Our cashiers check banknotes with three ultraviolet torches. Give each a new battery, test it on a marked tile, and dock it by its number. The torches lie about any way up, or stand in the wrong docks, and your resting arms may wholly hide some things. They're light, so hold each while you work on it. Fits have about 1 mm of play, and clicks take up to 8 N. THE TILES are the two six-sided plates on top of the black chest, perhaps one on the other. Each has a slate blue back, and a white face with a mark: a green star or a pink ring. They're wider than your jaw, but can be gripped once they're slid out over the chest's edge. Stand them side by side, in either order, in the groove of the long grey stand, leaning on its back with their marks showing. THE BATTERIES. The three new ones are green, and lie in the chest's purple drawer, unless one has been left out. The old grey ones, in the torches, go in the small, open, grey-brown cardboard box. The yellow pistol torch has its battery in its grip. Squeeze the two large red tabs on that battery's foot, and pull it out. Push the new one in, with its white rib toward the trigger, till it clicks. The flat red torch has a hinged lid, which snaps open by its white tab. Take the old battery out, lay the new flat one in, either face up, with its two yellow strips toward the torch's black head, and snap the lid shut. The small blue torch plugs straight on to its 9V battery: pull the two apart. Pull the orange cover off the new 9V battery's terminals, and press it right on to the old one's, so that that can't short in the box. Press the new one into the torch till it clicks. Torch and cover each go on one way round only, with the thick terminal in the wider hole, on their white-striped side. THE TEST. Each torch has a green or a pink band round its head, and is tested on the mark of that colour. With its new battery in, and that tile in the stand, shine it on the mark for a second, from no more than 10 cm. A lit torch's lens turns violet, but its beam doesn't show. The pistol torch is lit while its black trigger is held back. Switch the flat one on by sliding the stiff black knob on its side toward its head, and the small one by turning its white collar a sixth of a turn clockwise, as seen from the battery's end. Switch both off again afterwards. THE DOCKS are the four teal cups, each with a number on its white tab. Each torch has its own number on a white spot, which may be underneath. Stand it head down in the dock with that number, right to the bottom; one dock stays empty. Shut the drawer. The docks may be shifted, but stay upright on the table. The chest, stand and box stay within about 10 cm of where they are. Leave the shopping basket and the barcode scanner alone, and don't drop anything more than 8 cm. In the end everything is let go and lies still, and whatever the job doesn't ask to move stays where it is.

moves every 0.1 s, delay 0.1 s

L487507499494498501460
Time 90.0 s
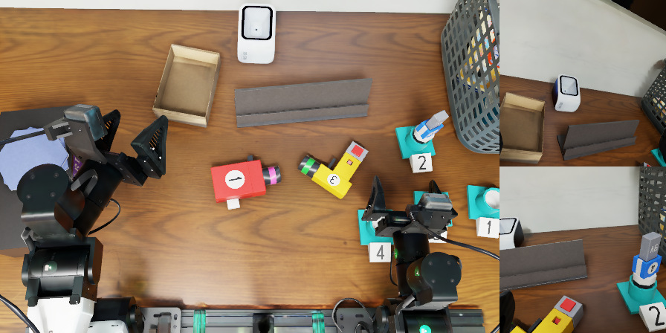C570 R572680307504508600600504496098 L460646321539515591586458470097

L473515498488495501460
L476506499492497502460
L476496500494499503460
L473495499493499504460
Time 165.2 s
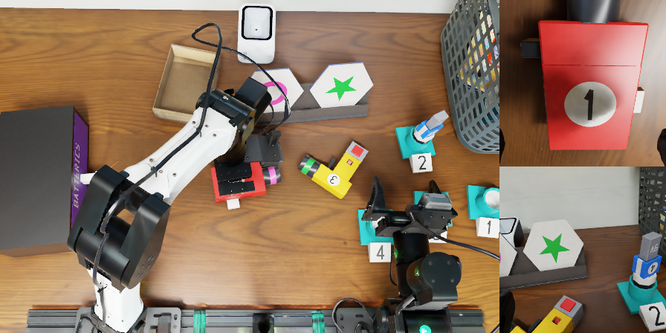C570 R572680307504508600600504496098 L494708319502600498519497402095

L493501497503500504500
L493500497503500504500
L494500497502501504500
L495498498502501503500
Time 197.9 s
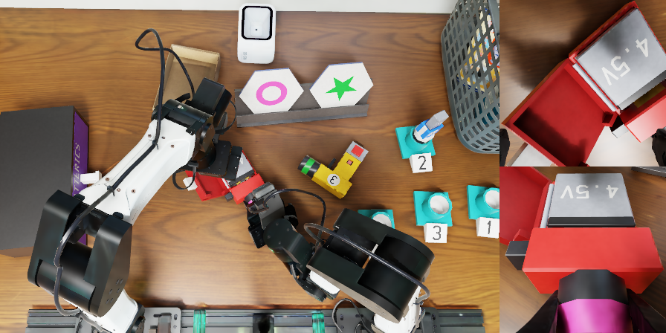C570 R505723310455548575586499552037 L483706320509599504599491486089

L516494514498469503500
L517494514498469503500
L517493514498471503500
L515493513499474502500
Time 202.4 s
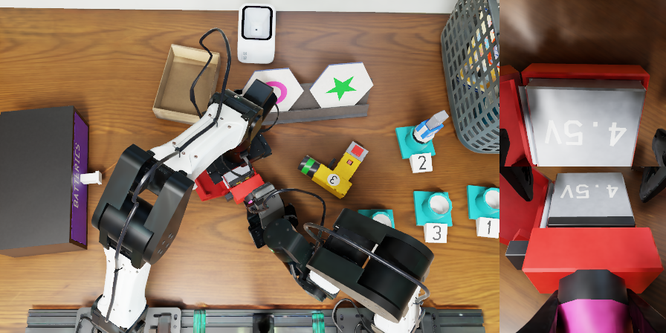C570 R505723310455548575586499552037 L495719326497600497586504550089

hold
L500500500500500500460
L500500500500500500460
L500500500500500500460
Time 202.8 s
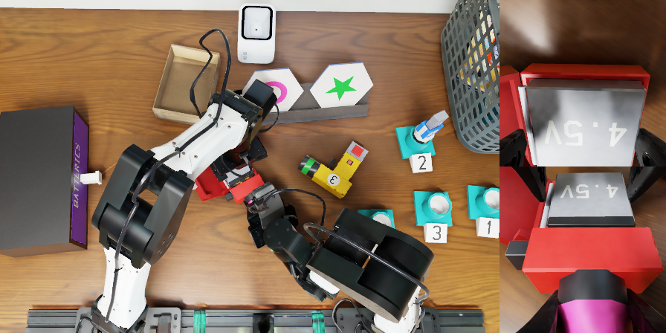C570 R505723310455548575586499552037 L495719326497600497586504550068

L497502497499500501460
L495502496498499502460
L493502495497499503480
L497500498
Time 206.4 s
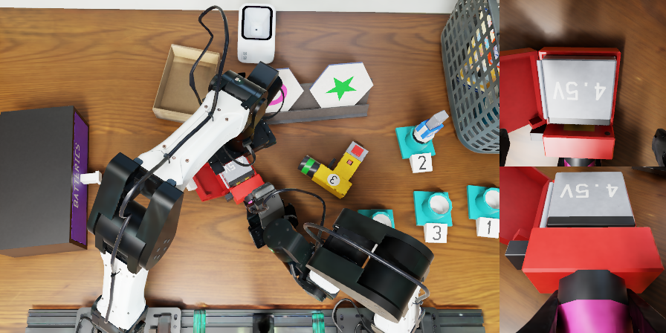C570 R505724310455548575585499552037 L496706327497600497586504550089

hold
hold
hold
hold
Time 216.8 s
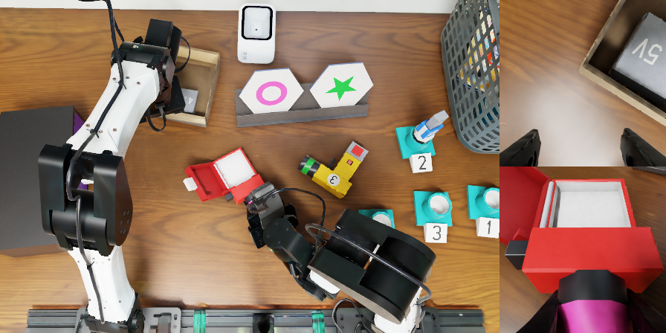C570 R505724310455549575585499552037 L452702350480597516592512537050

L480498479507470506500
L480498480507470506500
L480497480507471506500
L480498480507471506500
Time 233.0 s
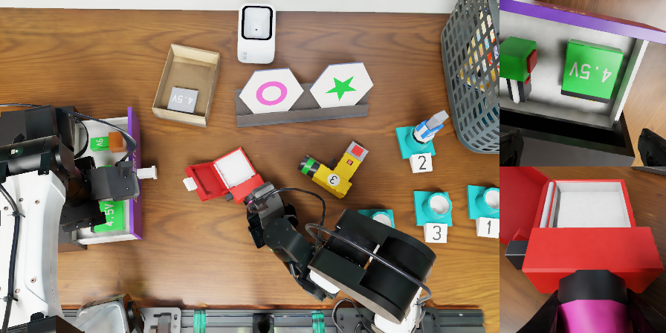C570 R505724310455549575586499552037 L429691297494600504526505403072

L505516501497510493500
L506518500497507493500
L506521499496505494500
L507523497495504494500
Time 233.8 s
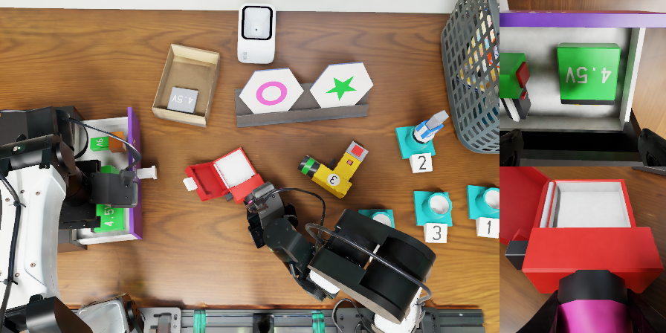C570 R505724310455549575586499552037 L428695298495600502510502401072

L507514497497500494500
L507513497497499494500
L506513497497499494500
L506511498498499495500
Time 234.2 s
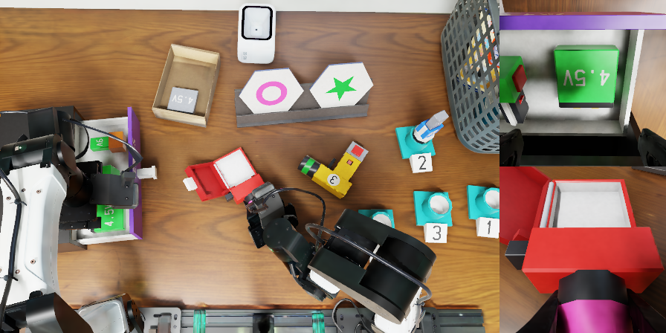C570 R505724310455549575586499552037 L429696297496600500510500400072

L504507499499500496500
L503503499
hold
hold
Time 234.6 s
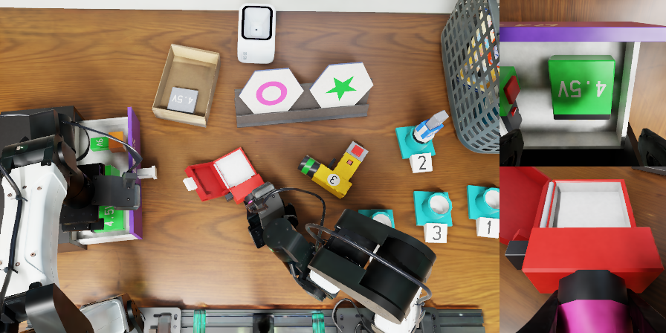C570 R505724310455549575586499552037 L430698297500600499510499401072

hold
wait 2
L498507500500499501500
L497513500
L497517499
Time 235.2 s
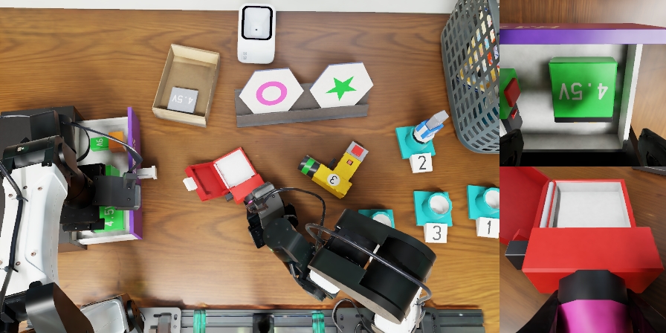C570 R505724310455549575586499552037 L430700297500600499510499401072

L497517498499499502500
L497515498
L497512498
L497511498
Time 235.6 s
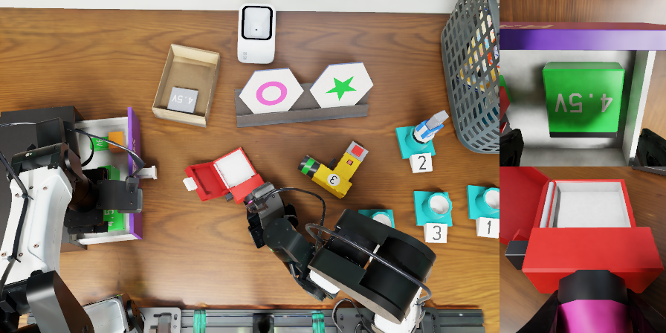C570 R505724310455549575586499552037 L430706297500600499511499401072

L497511499
L497511499
L497511499
L497511498
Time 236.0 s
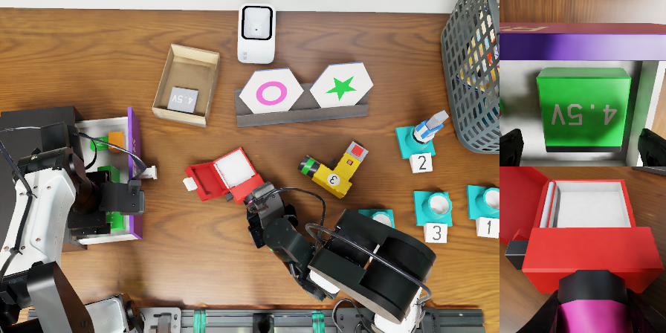C570 R505724310455549575586499552037 L430710297500600500511499401072

L498510498
L498507498
L498506499
L497506500
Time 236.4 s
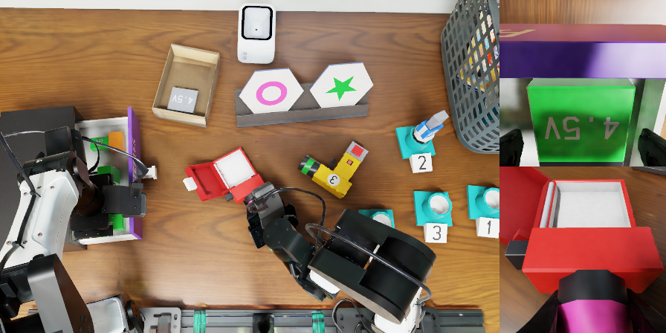C570 R505724310455549575586499552037 L430713297500600499511499401072

L498508499
L498508499
L498505499
L498502499
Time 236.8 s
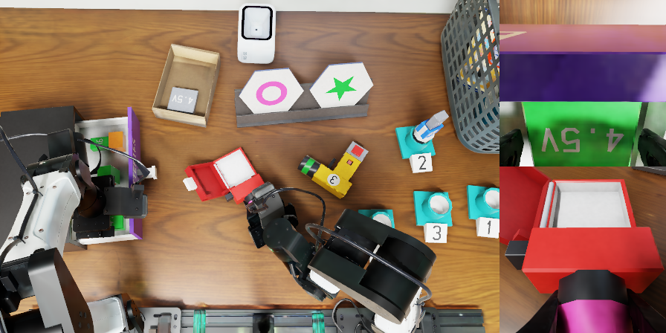C570 R505724310455549575586499552037 L430715297500600499511499401072

L498500500
L498500500
L498500500
L498500500
L498500500
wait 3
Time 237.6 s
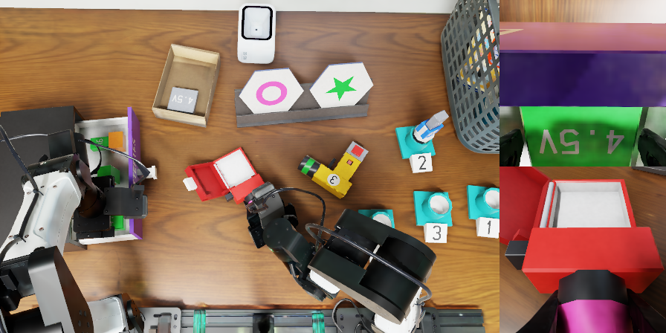C570 R505723310455549575586499552037 L429716297500600499511499401072

hold
L500500500500500500460
L500500500500500500460
L500500500500500500460
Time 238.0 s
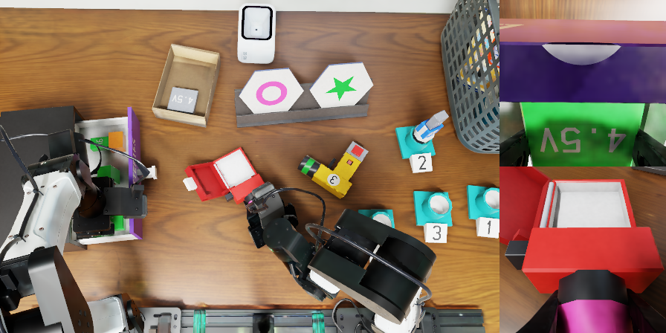C570 R505723310455549575586499552037 L429716297499600499512499401062

L500500500500500500460
L500500500500500500460
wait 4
L500485500
L500471500
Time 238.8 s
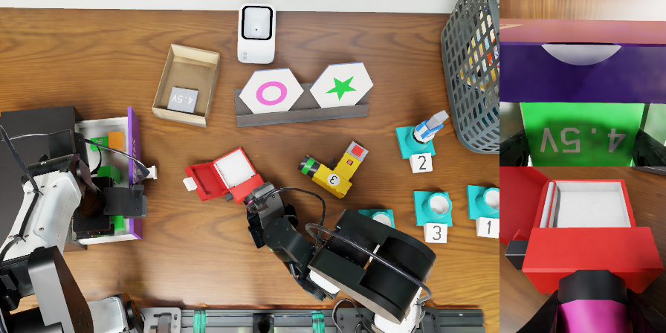C570 R505723310455549575586499552037 L429716296499600498512499401062

L499456504
L497445511506500501490
L496443514508500502490
L497444513507500502490
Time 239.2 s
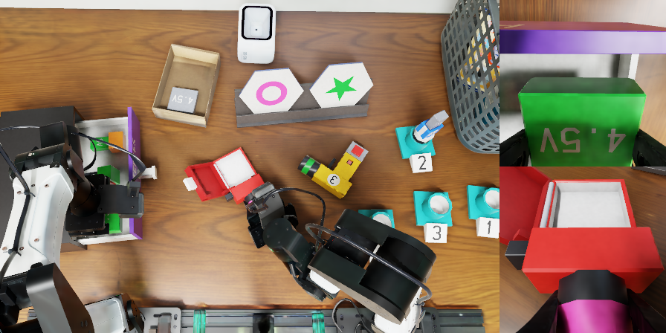C570 R505723310455549575586499552037 L430705294501600494512494401062

L502450514506496502490
L507455516506491502490
L515468518506483501490
L521479519505477501490
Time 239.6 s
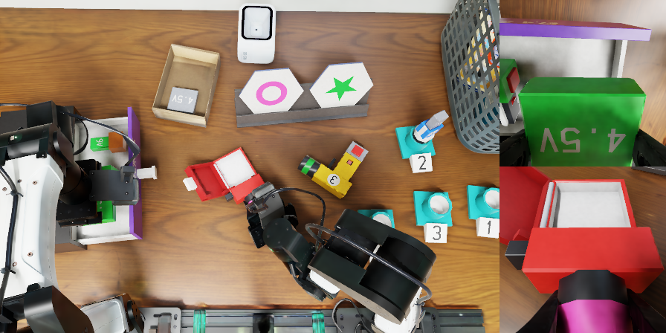C570 R505723310455549575586499552037 L431692297499600495516496401062

L525487518504473500490
L526490518503470499490
L526491518503469499490
L526490519503468498490
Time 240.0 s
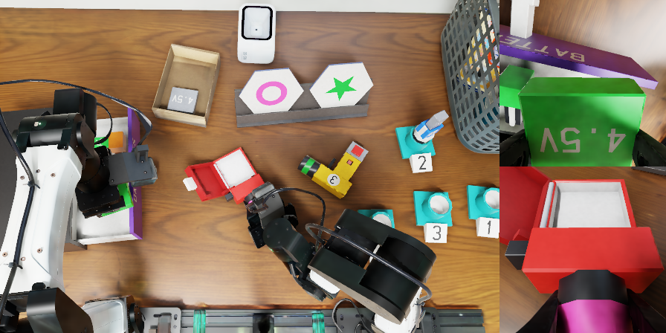C570 R505723310455549575586499552037 L438690301498600497534497406062

L527490520504468498490
L528491520504468498490
L529492520504468497490
L529493520504468497490
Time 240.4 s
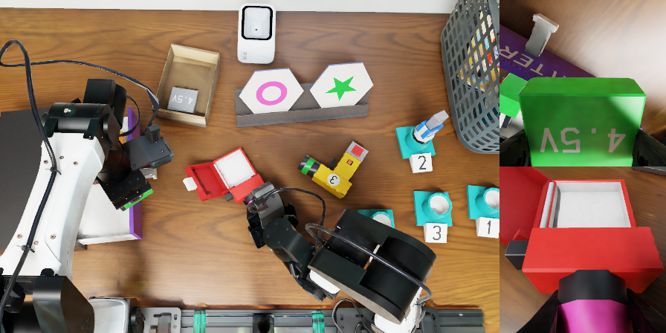C570 R505723310455549575586499552037 L447690305498600496562498422062

L530493521504468497490
L530494522505468497490
L530495522505468497490
L530496521504468496490
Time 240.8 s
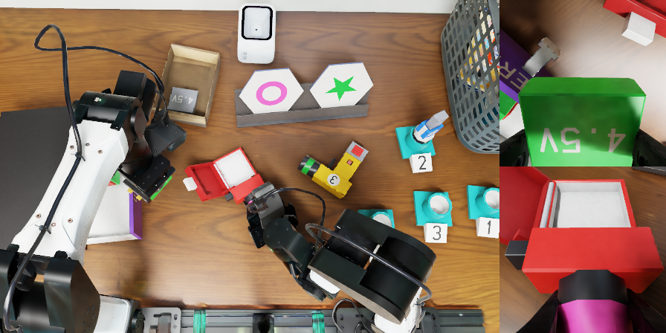C570 R505723310455549575586499552037 L454691309498600496580499440062

L531497522504468496490
L531499522504468496490
L531500521504469496490
L531501521504469496490
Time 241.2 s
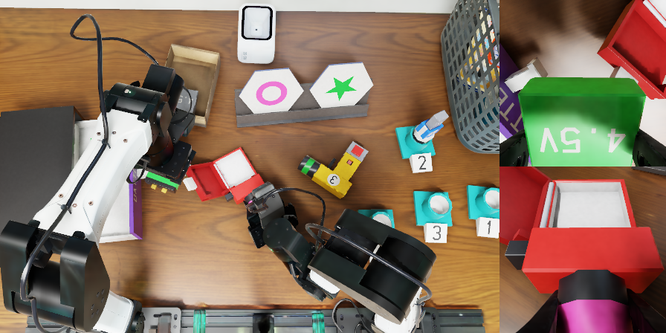C570 R505723310455549575586499552037 L463694315499600497595500469062

L531502521504469497490
L531503521504469497490
L531503521503469497490
L530503521503469497490
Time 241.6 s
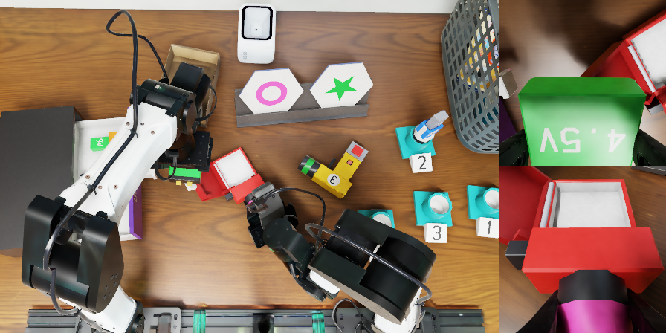C570 R505723310455549575586499552037 L472698320499600498600501497062

L531504522504469497490
L531504521504469497490
L530504520504470497490
L528503519503473497490
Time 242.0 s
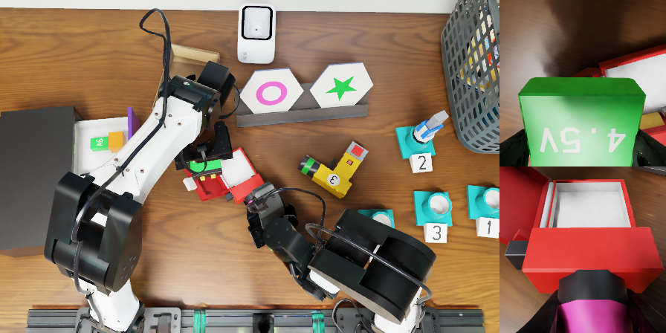C570 R505723310455549575586499552037 L481703324500600499597501526062

L523500517503478497490
L519500512503484498490
L517499508502490498490
L515499507501494499490
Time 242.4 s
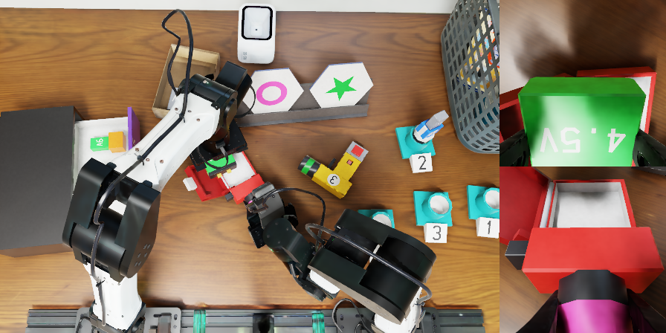C570 R505723310455549575586499552037 L486707327499600498589501545062

L514499507502496499490
L512499507502497499490
L512498506501497499490
L512499507
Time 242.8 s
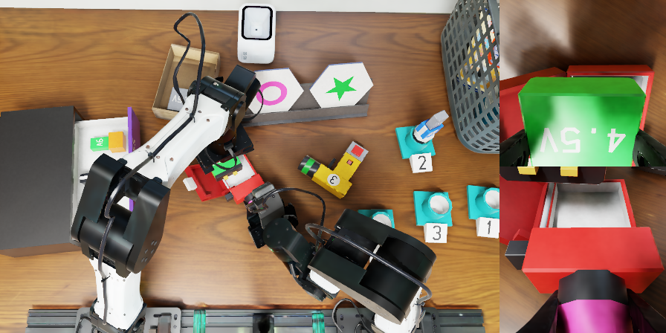C570 R505723310455549575586499552037 L489709326499600497587503549062

L511498507
L509495506
L508493507503499498490
L507493507503500498490
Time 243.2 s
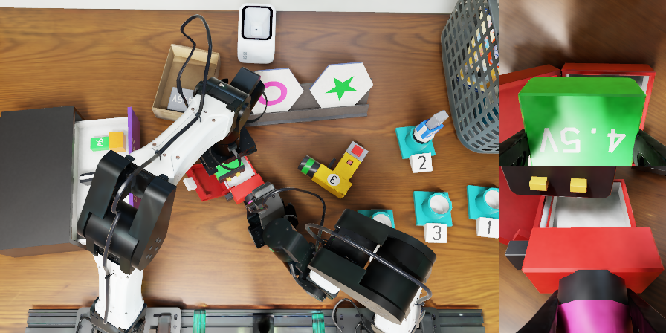C570 R505723310455549575586499552037 L490711326498600496586504550062

L507493508503500498490
L507493508503500498490
L506494507
L504496504
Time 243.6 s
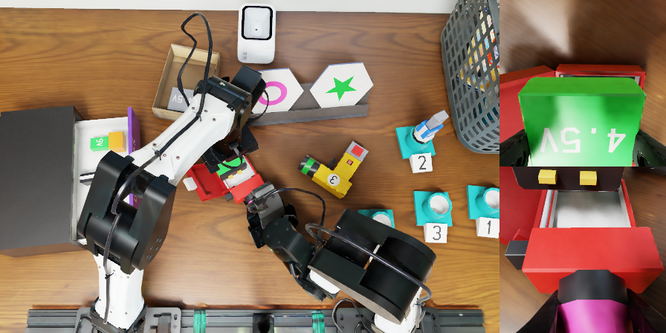C570 R505723310455549575586499552037 L491710327499600497586502550062

L502498501
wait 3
L502503499499500499490
L504505498
L505507498498500498490
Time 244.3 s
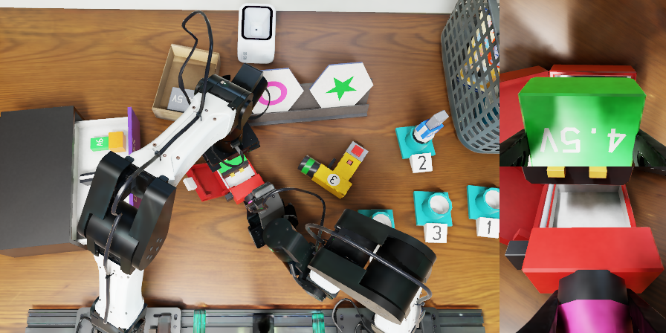C570 R505723310455549575586499552037 L492709328500600498586501550062

L506508496
L505508496498500498490
L505508495498500498490
L502507494
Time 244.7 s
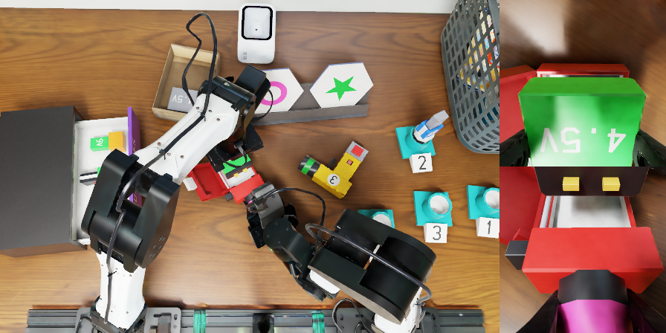C570 R505723310455549575586499552037 L494711328502600499586499550062

L500507493497500500490
L498507493497500501490
L497507494
L497506494
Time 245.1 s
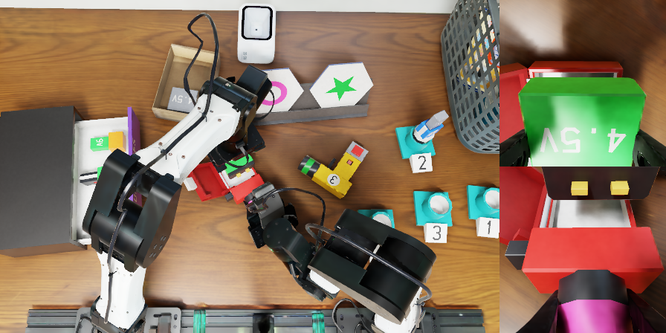C570 R505723310455549575586499552037 L495711328503600498586498550062

L497505494
L497505494
L497505494
L498504496
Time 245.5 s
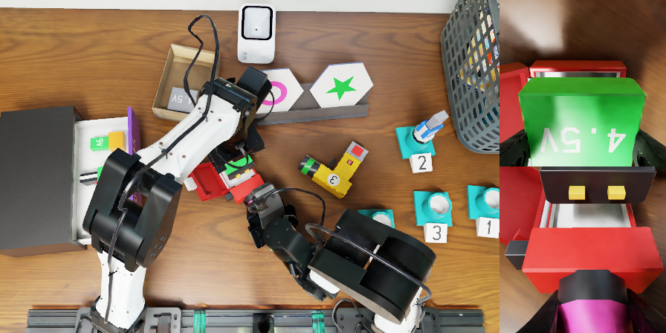C570 R505723310455549575586499552037 L495712328502600497586499550062

L499502498
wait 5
L500502499
L501504498499500500490
L502505498
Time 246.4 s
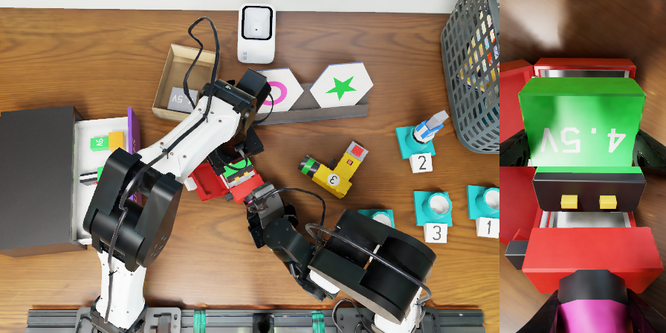C570 R505723310455549575586499552037 L494713326502600496586501550062

L503505499498500500490
L502505500
L502505501
L502503502
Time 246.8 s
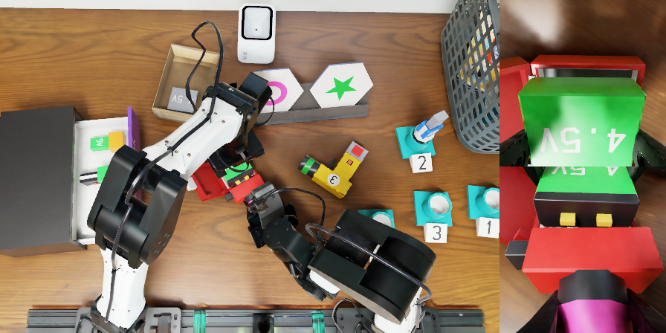C570 R505723310455549575586499552037 L495715325501600493586502550062

L502505502500500500490
L501507501
L501507501
L501507501503500498490
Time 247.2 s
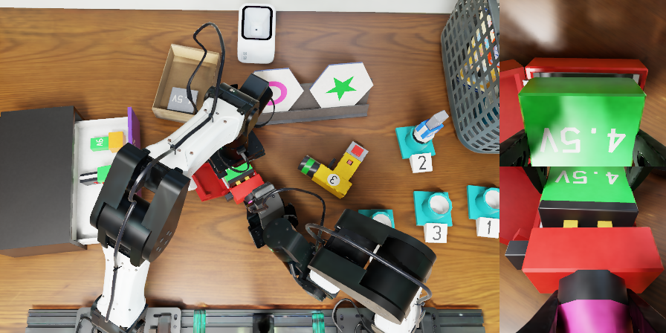C570 R505723310455549575586499552037 L495717326501600493586503550062

L500507501505499496490
L499505498505499496490
L499503498504500497490
L499506498
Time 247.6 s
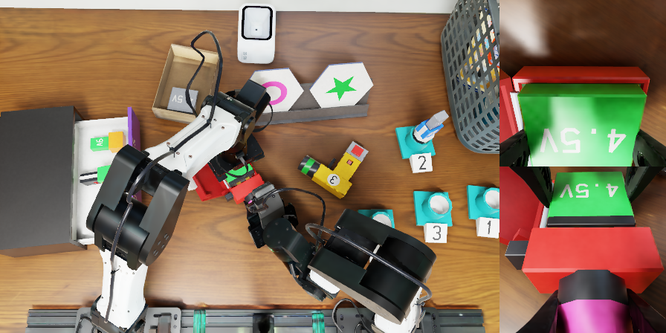C570 R505723310455549575586499552037 L495720326504600498586497551062

L499508498
L499511498
L499514498
L500500500500500500490
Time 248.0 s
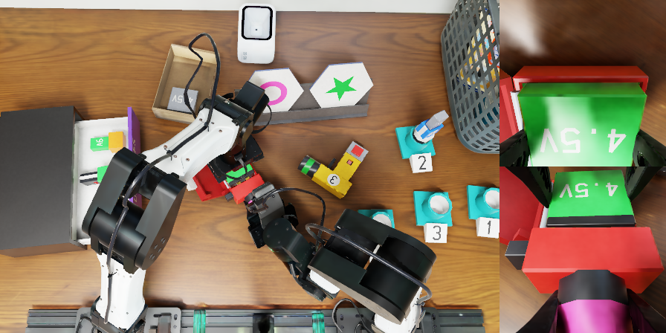C570 R505723310455549575586499552037 L495720326505600500586496551062

hold
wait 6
L499486500
L497471499
L488464496502500498516
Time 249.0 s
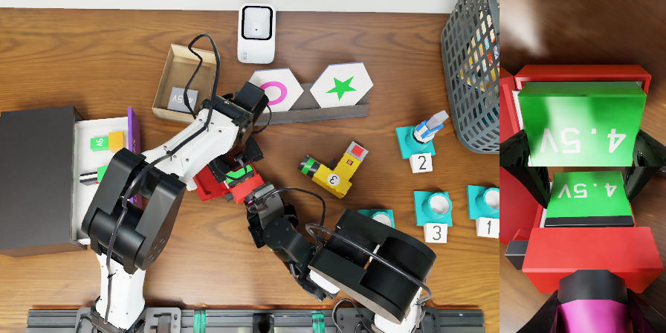C570 R504723310455549575585499552037 L495719326504600499586497551062

L478460492504501496516
R502500501 L476463489504502495514
R502500501 L469470489505501495500
R502500501 L465479485504502496500
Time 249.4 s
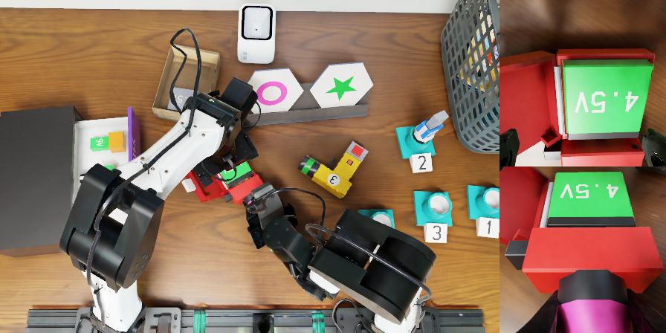C570 R504723309454549574585499553037 L489711322506600500586494551077

R502501501 L461481481504502497500
L473483489504502497500
L477492492505503496500
L475502490505503495500
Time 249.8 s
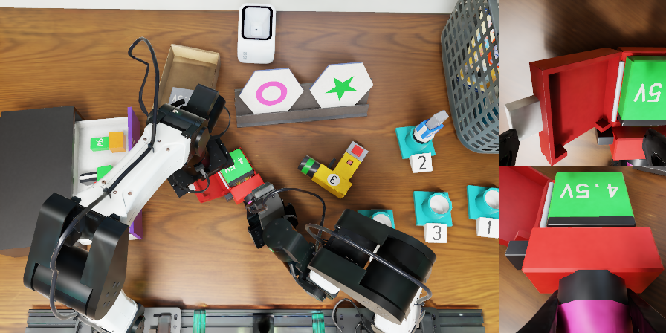C570 R505723310455549575585499552037 L479707316508600501585492552077

L480513492505502494500
L491519498506502494500
L502517502505503495500
L505514502503502496500
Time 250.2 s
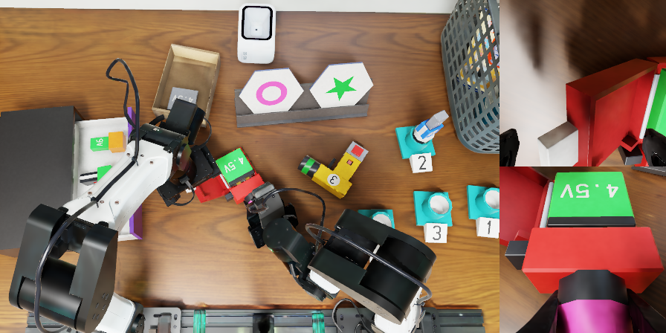C570 R505723310455549575586499552037 L474714314514599505585485551077

L509504506502501497500
L512499506
L514487509
L516475514
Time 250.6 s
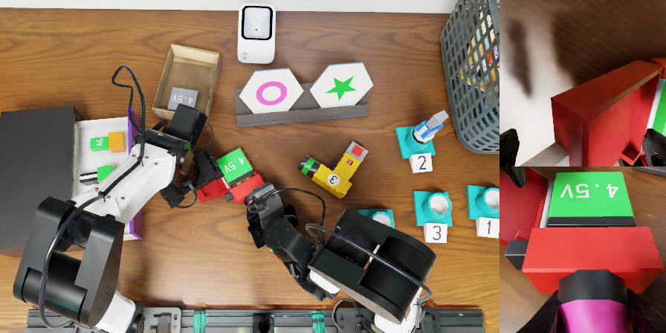C570 R505723310455549575586499552037 L476717315516599505585484550077

L519465519503500499500
L522463520503500500500
L527465523502499502500
R499501498 L531468526502499504500
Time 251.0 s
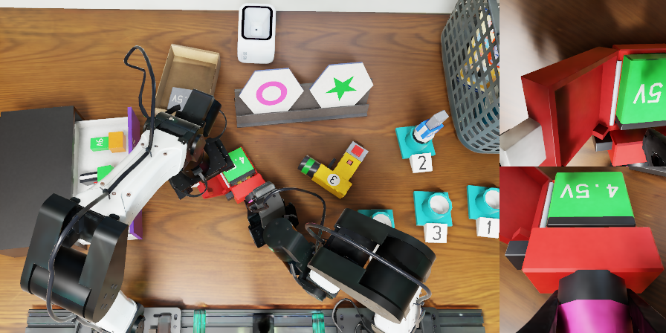C570 R505723310456549575586499551037 L482709317515599502586486549077

R498500498 L534476529501498505500
R498500498 L536483530501498506500
R498500498 L535491530501498507500
L534496529502498508500
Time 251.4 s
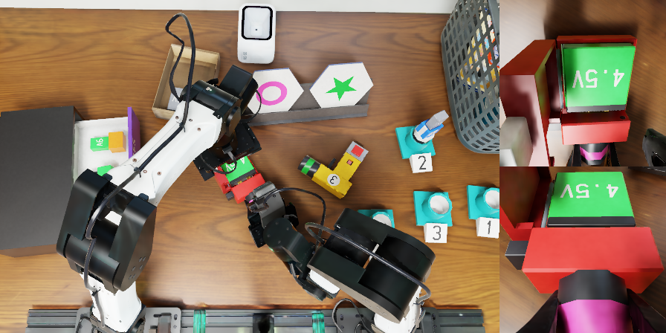C570 R505724310456549576586499551037 L494704324509600498587493549077

L530502527503498506500
L525504524504498504500
L519504520503498502500
L510499515503498502500
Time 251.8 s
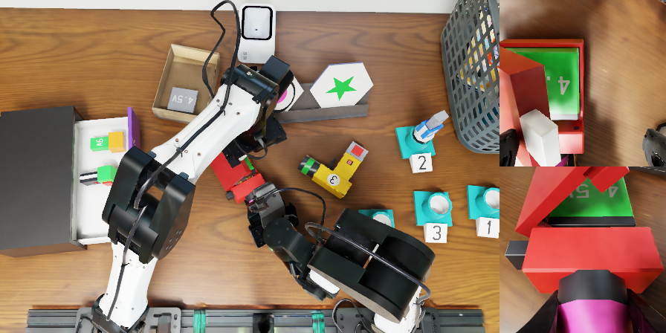C570 R505724310456549576586499551037 L505707330504600496587499549077

L508500513504498501500
L507500512504499501500
L508501512504499501500
L507501511503500501500
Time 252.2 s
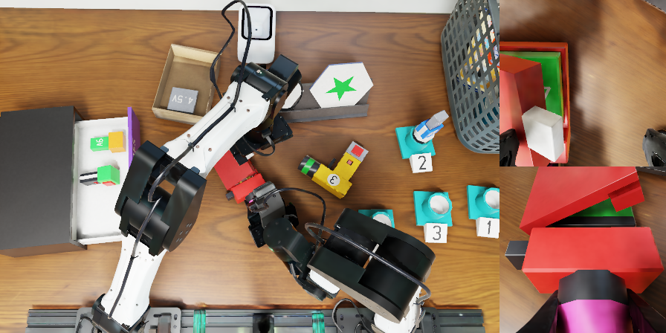C570 R505724310456549576586499551037 L507709332503600495587500550077

L506500511504500501500
L506500511504500500500
L506500511504500500500
L507500512504499500500
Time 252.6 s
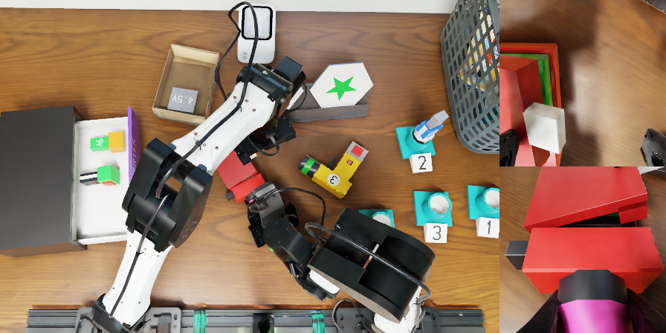C570 R505724310456549576586499551037 L509711333502600495587501550077

L506498511504499500500
L504496510504500500500
L503494510504500500500
L502494510504500500500
